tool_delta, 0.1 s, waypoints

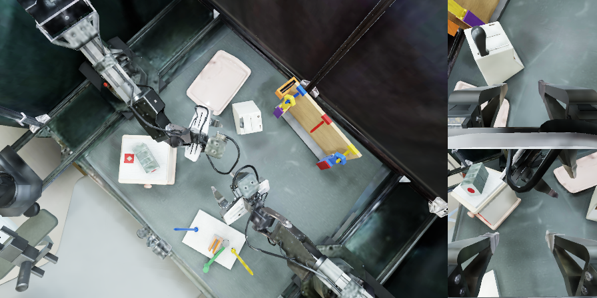R 2 724 10, -61 57 55, 76 25 60, 61. L -16 764 159, 59 79 14, -30 38 -87, 42. Camera 885, 0 99 14, 100 0 0

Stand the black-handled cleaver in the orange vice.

R500500500500500500500 L536461496536510485501
